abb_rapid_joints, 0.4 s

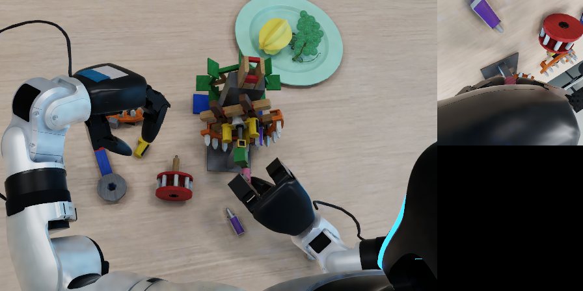R joints -45 -29 93 13 -70 55 -48, 246 20 70, 65 35 -67, 4 87 50, 13, tips -32 76 131, -33 95 124, -59 42 53. L joints -40 52 7 23 3 -41 -62, 257 206 183, -50 -37 -78, 59 -81 0, 21, tips 25 69 118, 25 98 120, 54 44 49. Camera 6 210 728, 41 -20 -89, -6 -98 19
T_ROB_R: MoveAbsJ [-45.3,-29.0,93.2,13.4,-70.1,54.5,-48.2], vmax, fine, tool0;
T_ROB_R: g_MoveTo 13.3;
T_ROB_R: Set_thumb [-32.4,75.7,131.0];
T_ROB_R: Set_index [-32.9,94.9,124.1];
T_ROB_R: Set_middle [-59.2,42.2,53.2];
T_ROB_L: MoveAbsJ [-40.3,51.9,7.4,22.9,3.2,-40.8,-62.2], vmax, fine, tool0;
T_ROB_L: g_MoveTo 20.9;
T_ROB_L: Set_thumb [24.5,69.3,117.8];
T_ROB_L: Set_index [24.7,97.9,119.8];
T_ROB_L: Set_middle [54.4,44.3,48.7];

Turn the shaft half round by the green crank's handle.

T_ROB_R: MoveAbsJ [-44.9,-25.1,92.7,17.8,-69.6,54.5,-49.6], vmax, fine, tool0;
T_ROB_R: g_MoveTo 0.0;
T_ROB_R: Set_index [-33.0,95.0,124.2];
T_ROB_L: g_MoveTo 26.1;
T_ROB_L: Set_index [24.4,97.1,119.5];
